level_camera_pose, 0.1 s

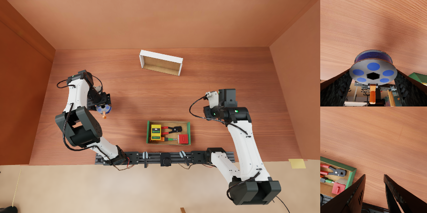R 254 729 206, -10 94 34, 96 0 29, 40. L -332 788 243, 7 98 -18, 96 -2 29, 83. Camera 878, 0 95 30, 100 0 0
R563682302490594534596500529040 L417697311507598482596498529083

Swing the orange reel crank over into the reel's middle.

R558683303483591537593502537034 L426691315511598486592496539042
